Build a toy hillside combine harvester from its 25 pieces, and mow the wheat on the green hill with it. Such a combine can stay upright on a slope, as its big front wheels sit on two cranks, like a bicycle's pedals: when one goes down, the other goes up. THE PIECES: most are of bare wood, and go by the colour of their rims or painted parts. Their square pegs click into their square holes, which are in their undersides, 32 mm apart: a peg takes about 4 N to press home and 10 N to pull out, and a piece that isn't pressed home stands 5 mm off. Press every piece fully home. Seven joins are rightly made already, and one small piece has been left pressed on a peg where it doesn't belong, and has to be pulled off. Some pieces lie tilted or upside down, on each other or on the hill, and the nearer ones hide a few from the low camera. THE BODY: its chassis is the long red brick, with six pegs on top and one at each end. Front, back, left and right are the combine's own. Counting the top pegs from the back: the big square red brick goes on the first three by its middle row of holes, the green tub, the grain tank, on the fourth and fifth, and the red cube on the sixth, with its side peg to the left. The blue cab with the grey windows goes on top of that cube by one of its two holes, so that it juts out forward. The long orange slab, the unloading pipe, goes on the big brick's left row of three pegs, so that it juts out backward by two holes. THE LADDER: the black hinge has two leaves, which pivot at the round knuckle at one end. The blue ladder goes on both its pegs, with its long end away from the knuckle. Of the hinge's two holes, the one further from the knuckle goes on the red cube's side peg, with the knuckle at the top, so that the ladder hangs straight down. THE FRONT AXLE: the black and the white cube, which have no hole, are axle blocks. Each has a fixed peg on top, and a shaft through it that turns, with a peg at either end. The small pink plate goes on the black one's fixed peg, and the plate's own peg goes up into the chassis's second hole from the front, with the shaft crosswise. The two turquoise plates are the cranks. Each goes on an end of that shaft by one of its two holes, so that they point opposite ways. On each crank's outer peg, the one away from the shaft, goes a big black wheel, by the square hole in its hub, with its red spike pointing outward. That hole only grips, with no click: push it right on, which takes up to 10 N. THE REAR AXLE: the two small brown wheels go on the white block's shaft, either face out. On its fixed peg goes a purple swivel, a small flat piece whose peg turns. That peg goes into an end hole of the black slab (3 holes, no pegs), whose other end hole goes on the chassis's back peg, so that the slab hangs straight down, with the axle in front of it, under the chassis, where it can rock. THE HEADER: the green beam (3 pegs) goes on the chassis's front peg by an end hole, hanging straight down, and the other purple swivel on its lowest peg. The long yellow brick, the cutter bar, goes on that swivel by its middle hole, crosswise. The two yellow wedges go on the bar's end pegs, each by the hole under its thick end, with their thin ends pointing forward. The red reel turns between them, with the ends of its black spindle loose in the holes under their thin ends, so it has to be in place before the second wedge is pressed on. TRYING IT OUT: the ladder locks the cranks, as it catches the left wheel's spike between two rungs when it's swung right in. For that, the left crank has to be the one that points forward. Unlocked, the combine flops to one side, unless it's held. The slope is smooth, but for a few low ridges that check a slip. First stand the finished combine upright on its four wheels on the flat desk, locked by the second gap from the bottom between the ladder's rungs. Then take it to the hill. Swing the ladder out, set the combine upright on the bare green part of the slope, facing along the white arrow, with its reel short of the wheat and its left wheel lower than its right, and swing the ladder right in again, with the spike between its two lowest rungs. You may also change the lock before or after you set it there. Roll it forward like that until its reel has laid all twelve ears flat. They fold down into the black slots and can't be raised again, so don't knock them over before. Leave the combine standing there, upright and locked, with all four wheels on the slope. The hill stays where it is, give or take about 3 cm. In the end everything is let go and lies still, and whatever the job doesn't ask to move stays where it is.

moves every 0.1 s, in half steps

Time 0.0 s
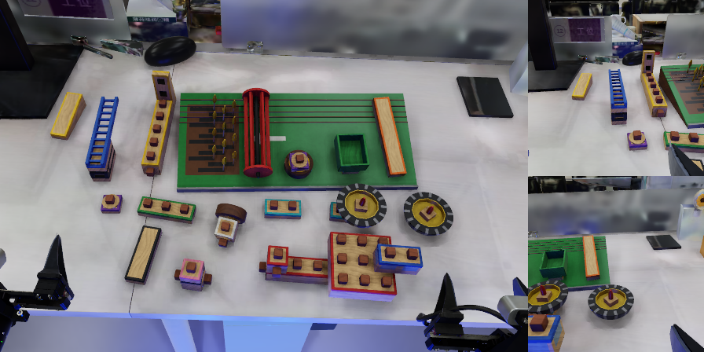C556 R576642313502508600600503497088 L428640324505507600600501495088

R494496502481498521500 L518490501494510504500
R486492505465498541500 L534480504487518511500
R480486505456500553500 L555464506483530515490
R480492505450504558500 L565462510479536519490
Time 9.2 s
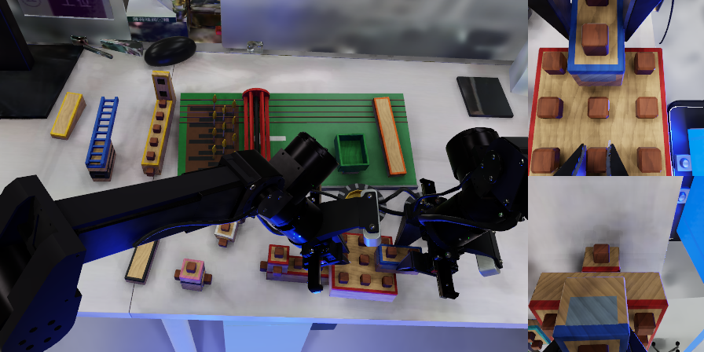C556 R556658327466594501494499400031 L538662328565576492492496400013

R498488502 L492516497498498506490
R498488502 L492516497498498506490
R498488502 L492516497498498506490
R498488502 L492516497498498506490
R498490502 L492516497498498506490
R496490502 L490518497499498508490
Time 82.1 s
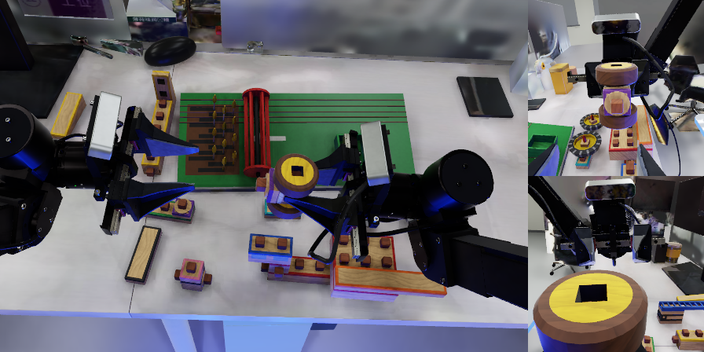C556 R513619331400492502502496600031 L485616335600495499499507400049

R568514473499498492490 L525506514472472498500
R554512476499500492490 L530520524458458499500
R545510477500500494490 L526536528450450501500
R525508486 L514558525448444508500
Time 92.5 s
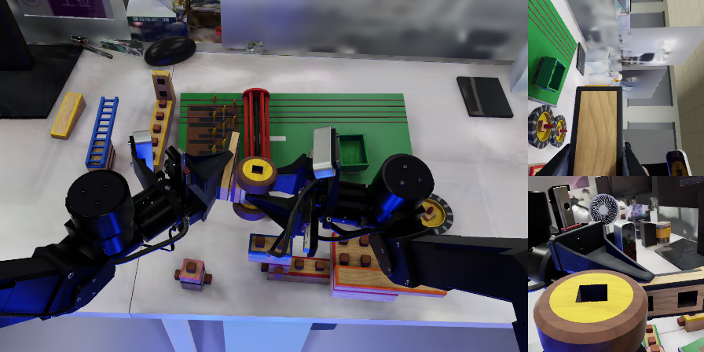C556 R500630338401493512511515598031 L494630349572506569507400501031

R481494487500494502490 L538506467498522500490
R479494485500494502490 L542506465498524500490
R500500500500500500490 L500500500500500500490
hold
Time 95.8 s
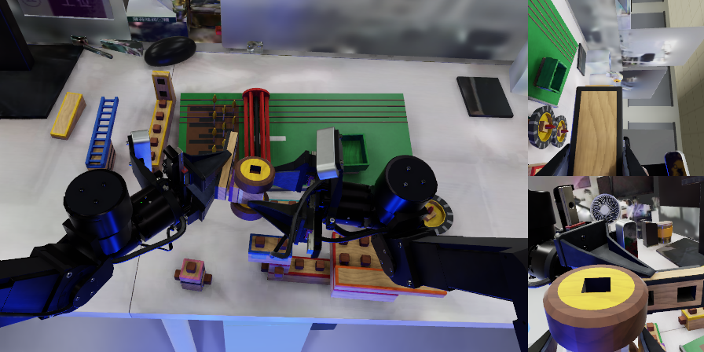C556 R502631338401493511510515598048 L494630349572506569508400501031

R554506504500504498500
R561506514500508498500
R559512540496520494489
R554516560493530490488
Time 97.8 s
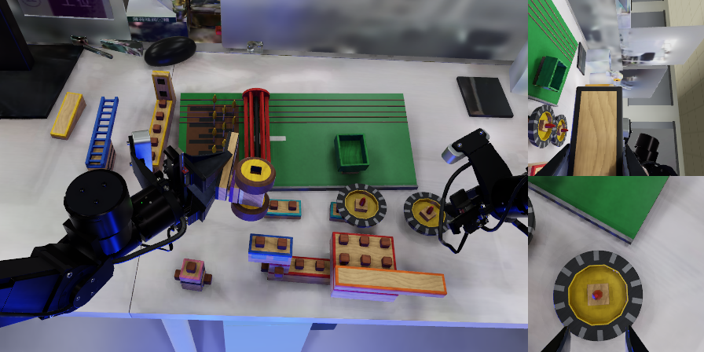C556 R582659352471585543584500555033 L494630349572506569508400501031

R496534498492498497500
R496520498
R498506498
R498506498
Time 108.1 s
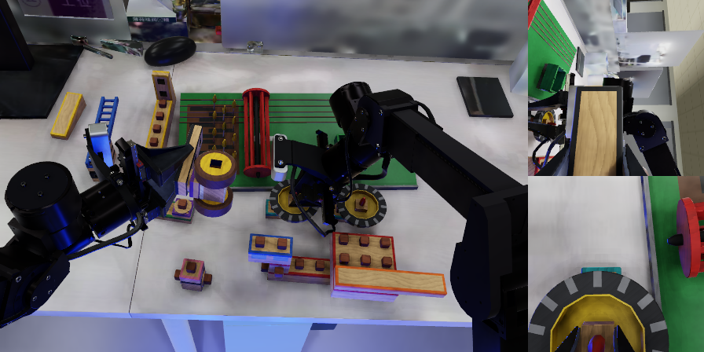C556 R519668358447585498501503600019 L481625348573506568507400501031

R502510498
R502510498
R502508498
R502506498
R502506498
R502506498
R502506498
R502506498
R502506498
R502506498
R502506498
R502506498
R502506498
R502506498
R502504498
R502504498
R502504498
R502504498
R502504498 L486498505
R502504498 L471496512
R502504498 L453492515
R502504498 L443490516
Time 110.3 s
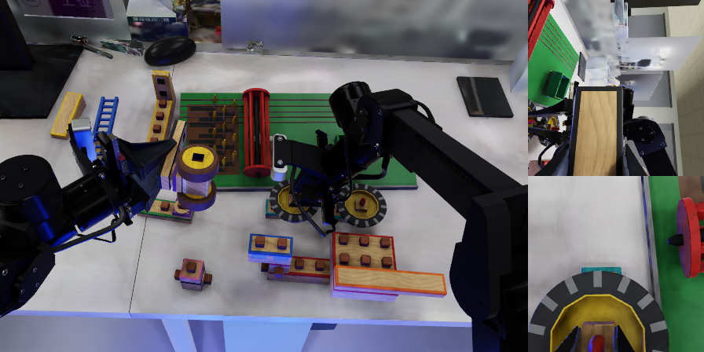C556 R519668358447585498501503600019 L474625350572507569507400502031

R502486500 L429484513
R502468500 L420484509
R496442498 L418482502
R484420501502502506490 L417482494
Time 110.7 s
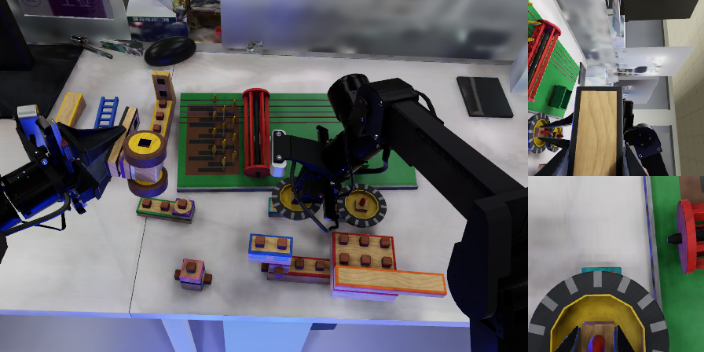C556 R519664357451587497501504600019 L457622352571506570507400502031

R445430494503506508490 L417480486
R413444484503510508490 L418478480
R382452476505514510490 L422478473
R372450477507518512490 L424476467
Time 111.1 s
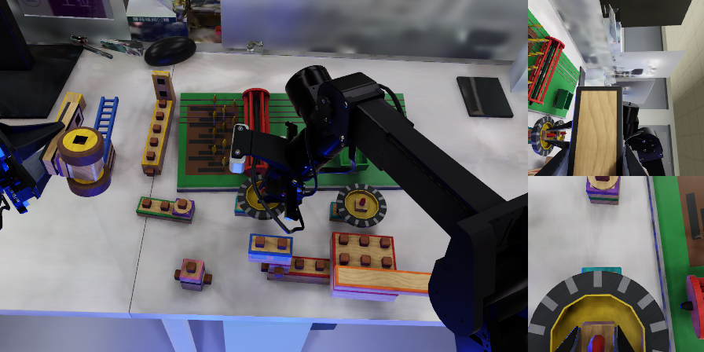C556 R502658352451587499506505600019 L440618349571505570506400501031

R370456473507522512490 L433478462
R370462469505524510490 L441478462498504502490
R373474465505526512490 L453482465
R375488466505528512490 L464486468
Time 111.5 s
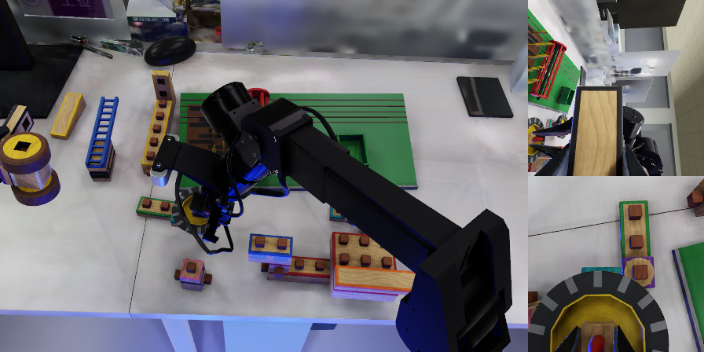C556 R478657343451587507519502598019 L428613342572506570508400501031

R392498467505528510490 L483494481
R404498469505528510490 L495498492
R422500477505522512490
R439510484503518512490
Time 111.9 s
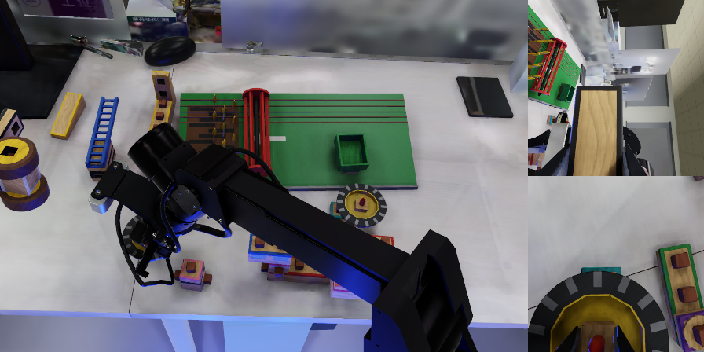C556 R462661335453587515532501595019 L427613341572506569508400501031

R466520498503512510490
R483524509503506510490
R489504515503502510490
R489486513505502510490
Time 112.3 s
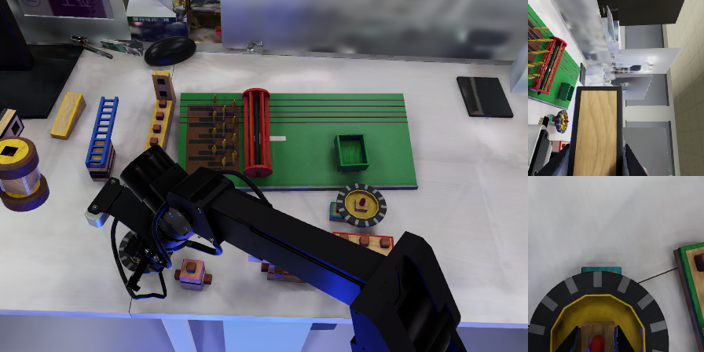C556 R460668334454587517536501593019 L427613340572506569507400501031

R489478511505502510490
R489478511503500510490
R491478509503500510490
R491478509503500510490
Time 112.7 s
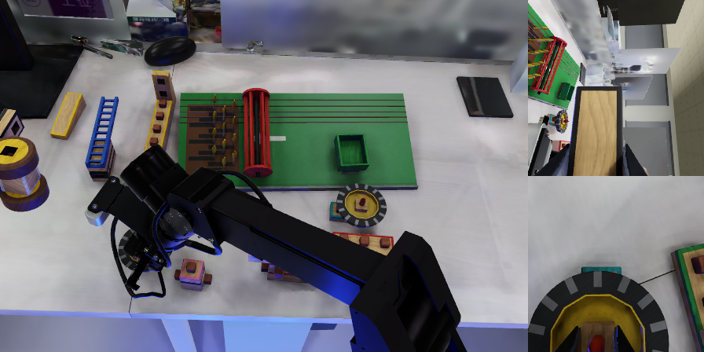C556 R460668335453587517536501593019 L427613340572506569507400501031

R490478507503500508490
R494482504502500506490
R496484502
R496488502
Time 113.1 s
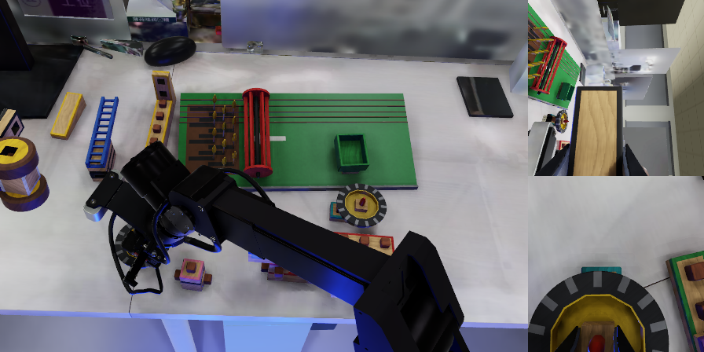C556 R459666335451585518536501593019 L427613340572506569507400501031

hold
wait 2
R498508502
R498514502500498500490
R498518502
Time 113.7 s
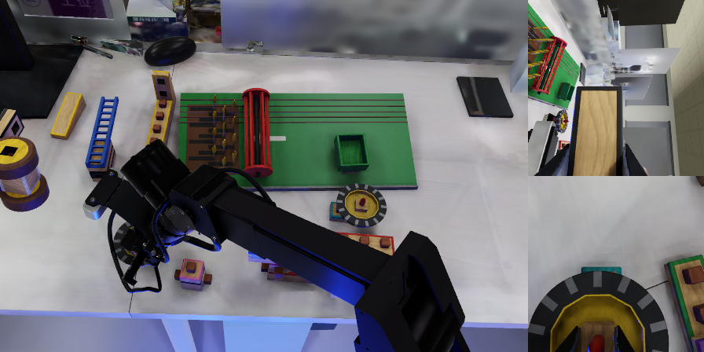C556 R459665336450584519536501593019 L427613340572506569507400501031

R500524500
R500524498
R502518498
R500514498500498496514
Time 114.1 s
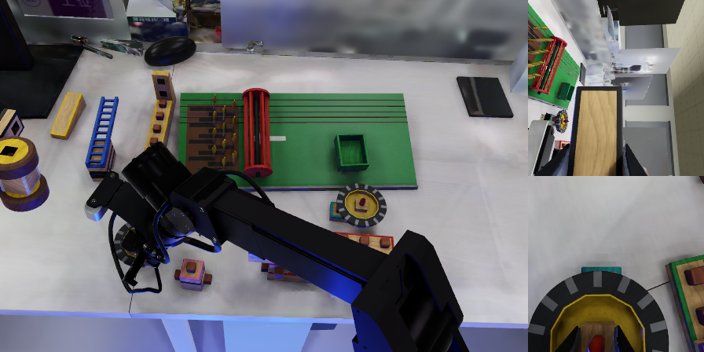C556 R458667336450584519536501593020 L427613340572506569507400501031

R502514498500498496513
R502514498500498496510
R502514498
R502512498
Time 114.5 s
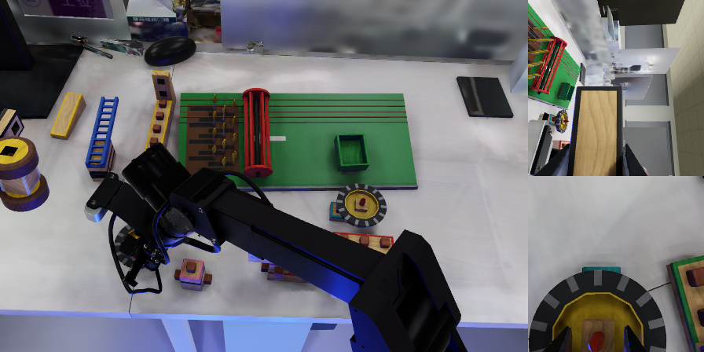C556 R458668336450585518536501593031 L427613340572506569507400501031

R502506498
R510488495
R520474493
R537466485499496490500
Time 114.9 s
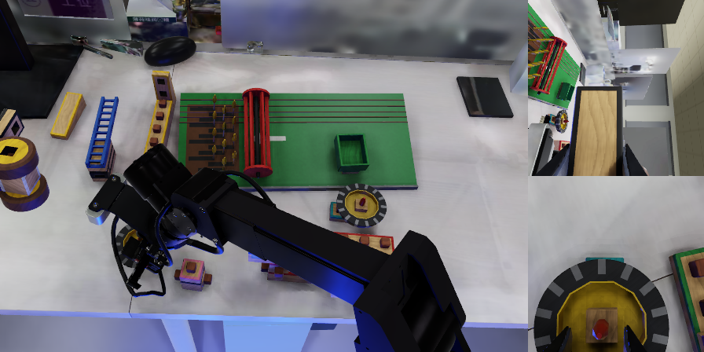C556 R461666335452586517535501594031 L427613340572506569507400501031

R551464482499492482500
R568478473494484470519
R578486467493478462519
R580492462491476461511
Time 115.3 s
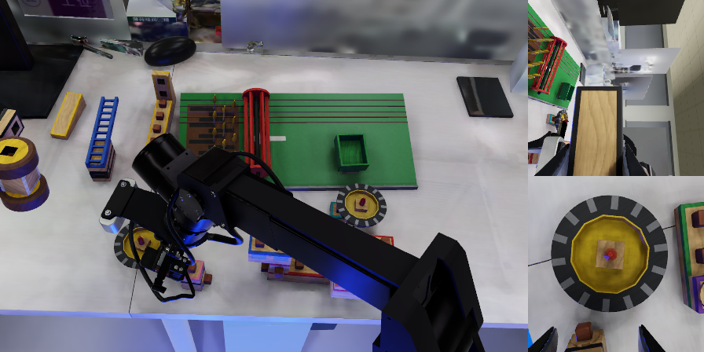C556 R472662330467594510524499597049 L427613340572506569507400501031

R578496463489476461500
R554514472492482472500
R535534482495486480500
R519530489495494488500
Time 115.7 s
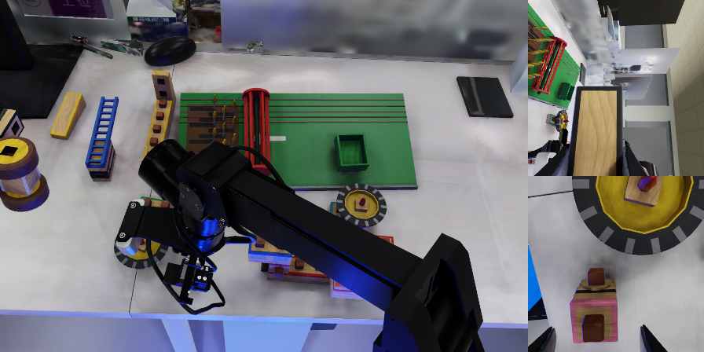C556 R480664325481598503513500599050 L427613340572506569507400501031

R510514495498498494500
R506504496
R506504496
R504504496
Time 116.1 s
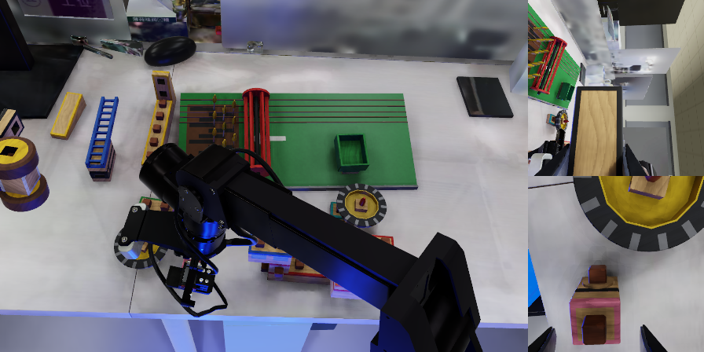C556 R481666325482598502513500599050 L427613340572506569507400501031

R504502498
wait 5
R498514500
R494530500
R490536503
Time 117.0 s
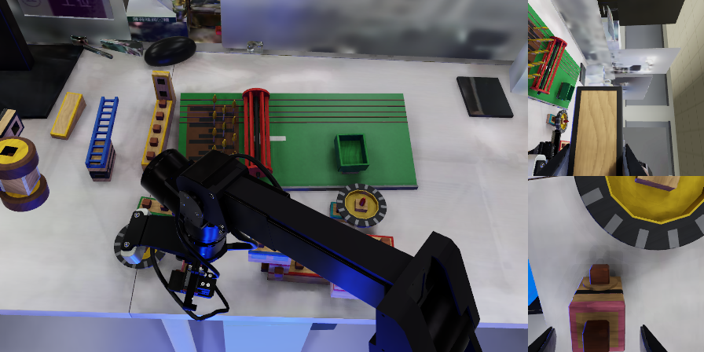C556 R481669324483599502513501599050 L427613340572506569507400501031

R486540503
R488536503
R490530503
R492522503
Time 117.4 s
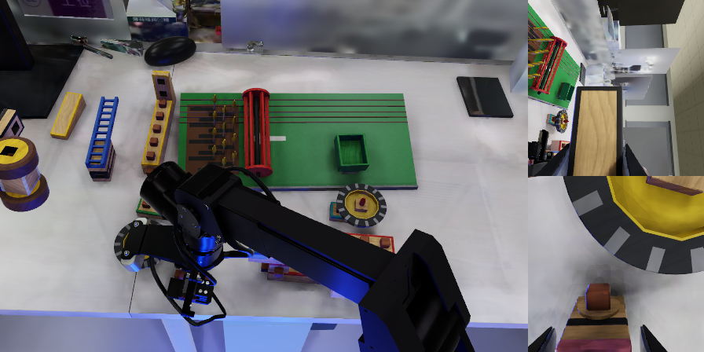C556 R480674324483599502512500599050 L427613340572506569507400501031

R492520503
R494514502
R496508502
R496504502498500502460
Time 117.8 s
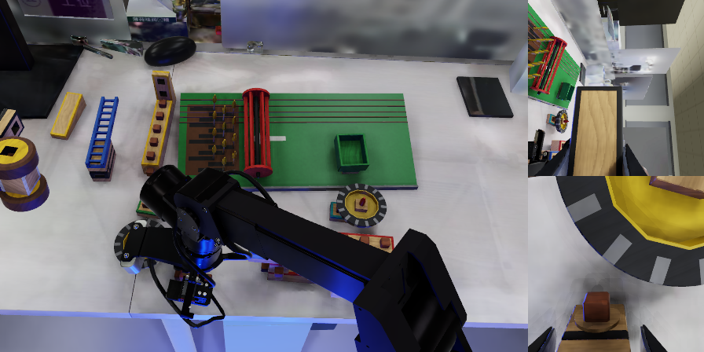C556 R479676324483598502512500599043 L427613340572506569507400501031

R496504502498500502460
R496504502498502502464
R496502502500502502470
R496502500500500502470
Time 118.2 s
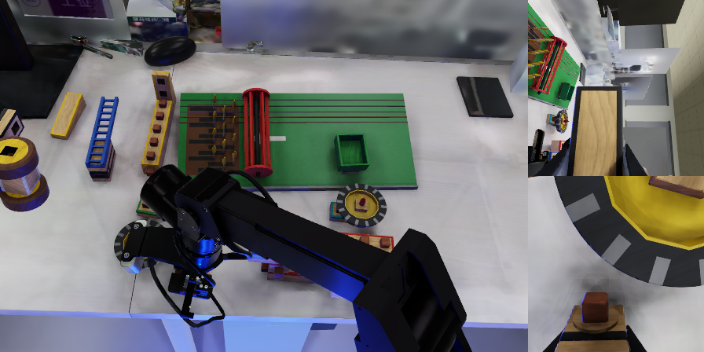C556 R479676325483598501512501599031 L427613340572506569507400501031

R496502502500500502470
R496502502
R496502500
R498484502
R498468504500502500490
R511448509500510500490
R525438514498518498490
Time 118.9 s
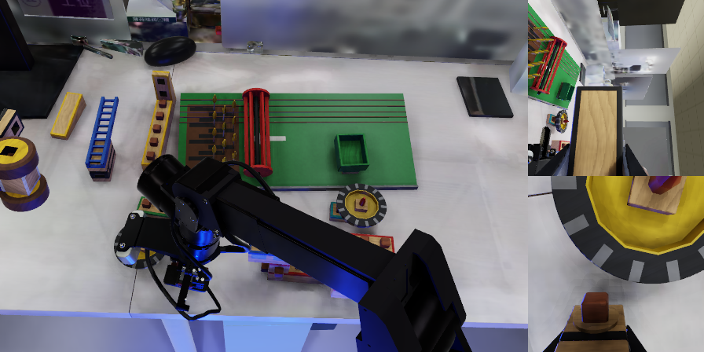C556 R479671326481598502515501599031 L427613340572506569507400501031

R540426521498528496490
R546414529500534498490
R561406536500544496490
R571404537498550496490
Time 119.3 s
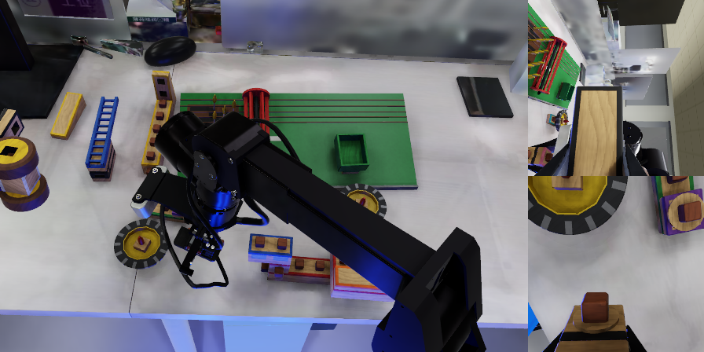C556 R486657334482598506538501593031 L427613340572506569507400501031

R587414538498562496490
R599428539498570496490
R603470541498576496490
R605506543498578498490
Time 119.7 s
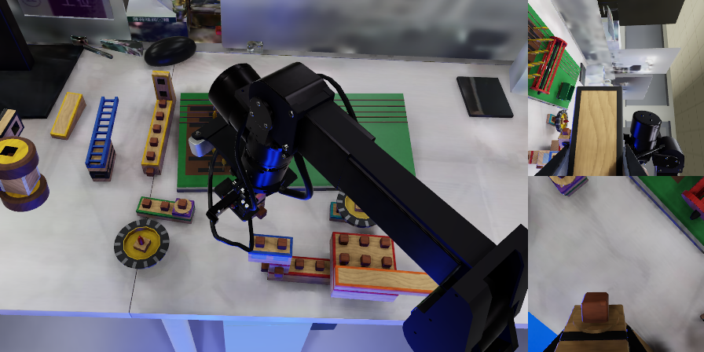C556 R503648343487598512574502567031 L427613340572506569507400501031

R593544538500570498490
R580562533502564500490
R566562524504554500490
R560556520504546500490
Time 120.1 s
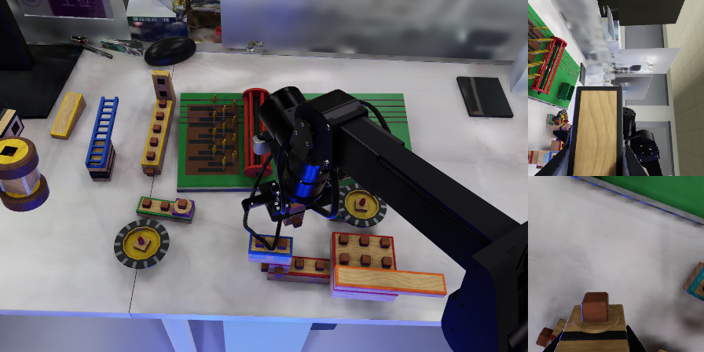C556 R518662347494599514594501534031 L427613340572506569507400501031

R547548515506536500490
R541544511506528500490
R524536506504518500490
R512532505504510500490
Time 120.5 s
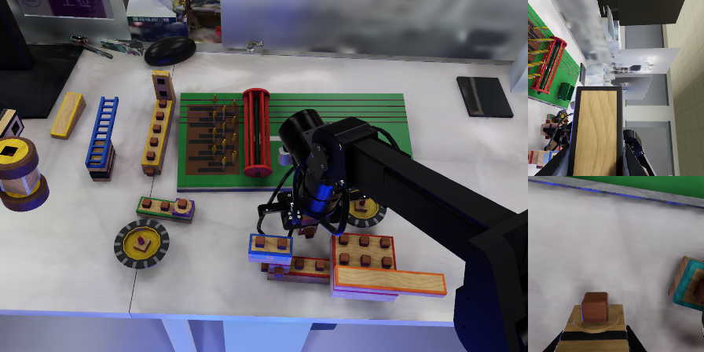C556 R524672349495599516598502519031 L427613340572506569507400501031

R506516504
R506504502
R506496500
R508496497
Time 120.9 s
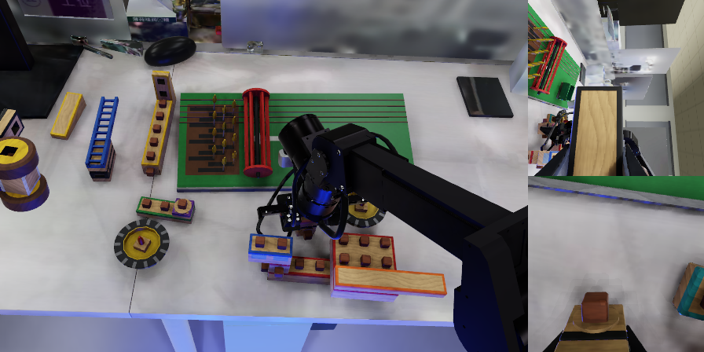C556 R524674349495598517598502518031 L427613340572506569507400501031

R508496497
R508496497
R506496498
R504496498
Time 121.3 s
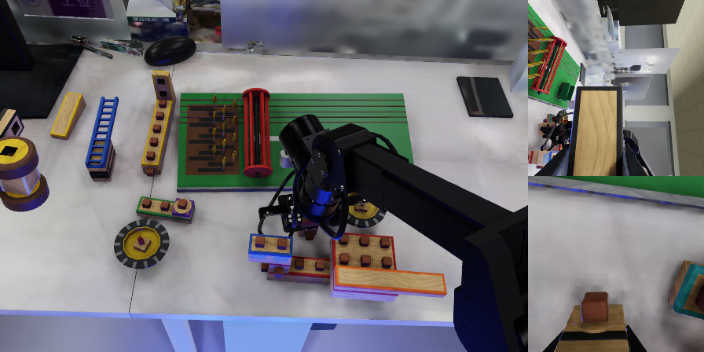C556 R525674349496599517598501518031 L427613340572506569507400501031

hold
hold
hold
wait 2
R500508500
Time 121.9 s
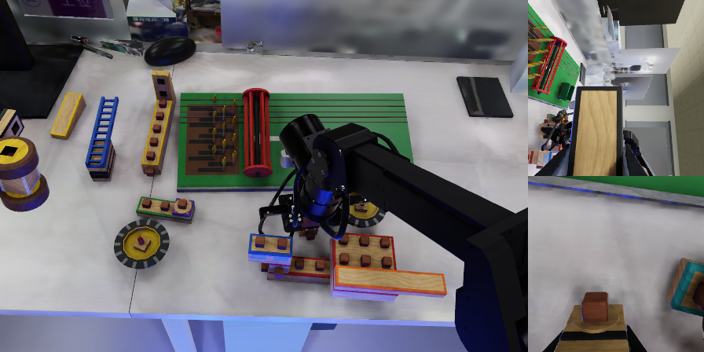C556 R525674349496599517598501518031 L427613340572506569507400501031

R500516498
R498516500500500498490
R496514502
R494512502
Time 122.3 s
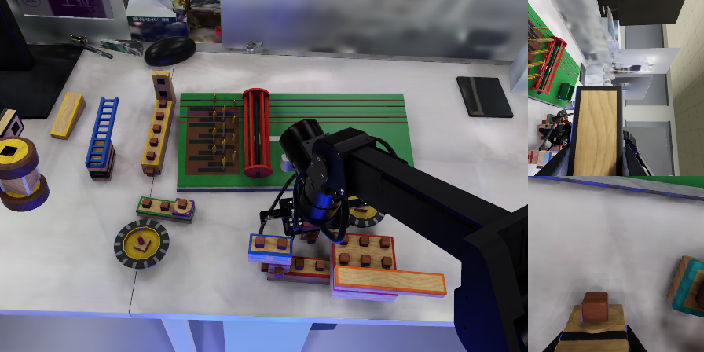C556 R526675348497599516598500517031 L427613340572506569507400501031

R494510502
R496508500498498500519
R498508500498498500519
R498508500498498500515
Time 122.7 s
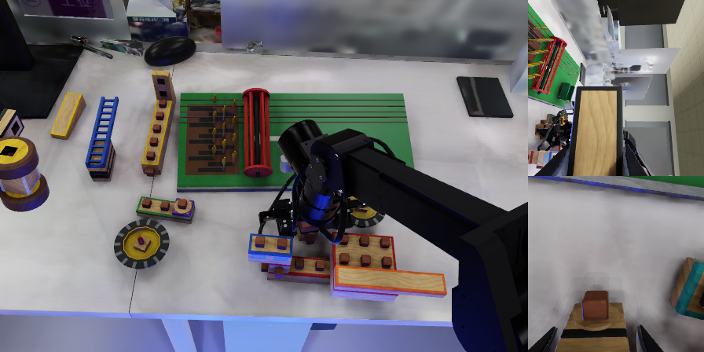C556 R525676348497599516598500517047 L427613340572506569507400501031

R496504500
R496502500
hold
hold
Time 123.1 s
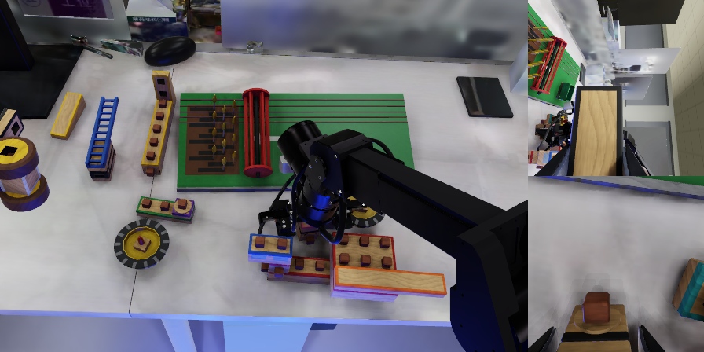C556 R525676348497599516598500518048 L427613340572506569507400501031

R498484498
R500468496
R506448494502502500500
R511432491504504500500
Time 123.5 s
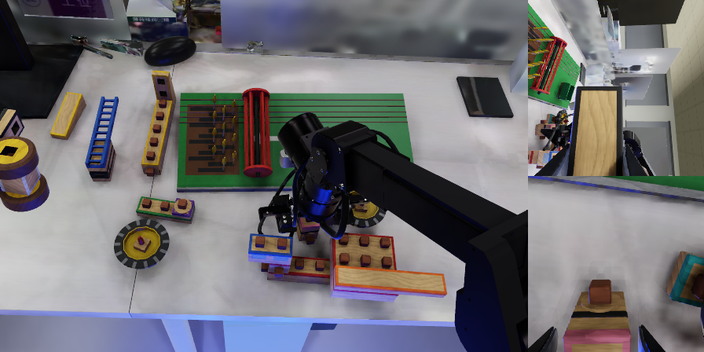C556 R525670348497599516598500518048 L427613340572506569507400501031

R532428496514510501488
R550432501520516501488
R569446507530526500488
R581456514536532502494
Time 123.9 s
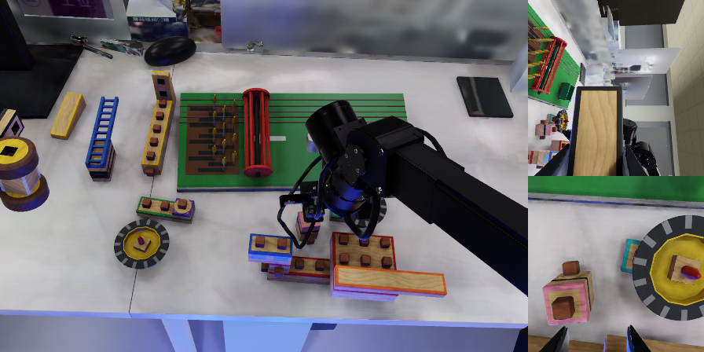C556 R534659347498595530600499507033 L427613340573506569507400501031

R577470515536532502500
R571478517536530502500
R550502523526522500500
R532518530518514501500
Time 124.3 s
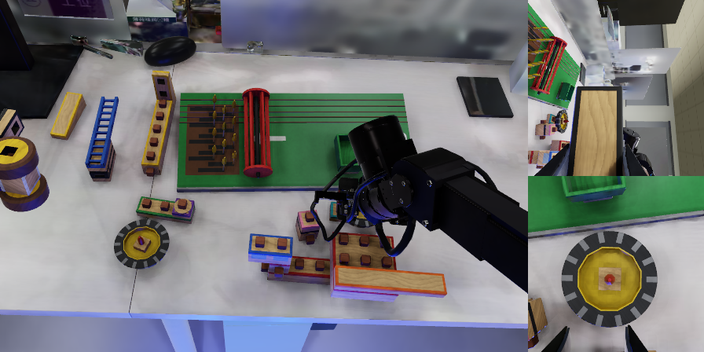C556 R546657350504589546600500492032 L427613340573506569507400501031

R515514521510508501500
R509506509506504500500
R504498506
R504498504
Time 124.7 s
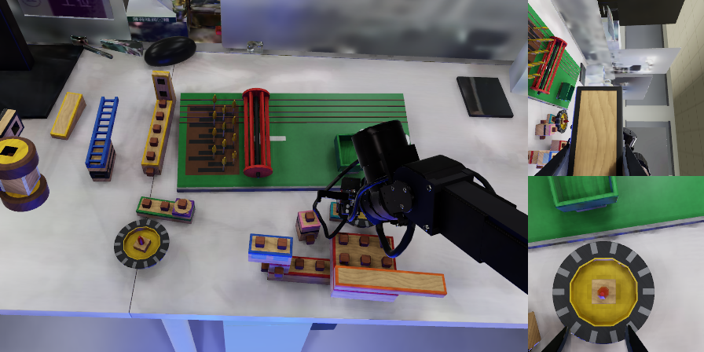C556 R547659351504587548600500490032 L427613340573506569507400501031

R504498504
R504498504
R504498502
hold
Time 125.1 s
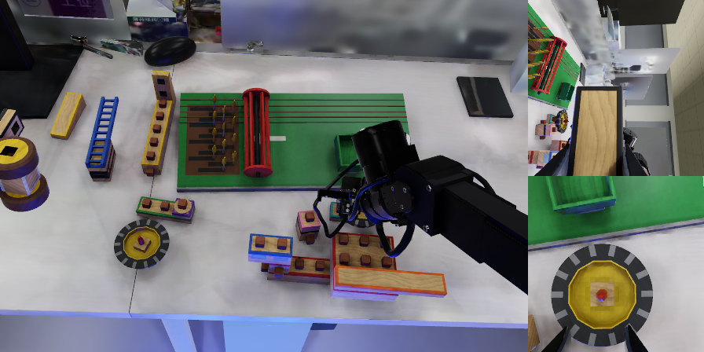C556 R548659351505587549599500490032 L427613340573506569507400501031

hold
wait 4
R501514508
R499526516500500502500
R499536520
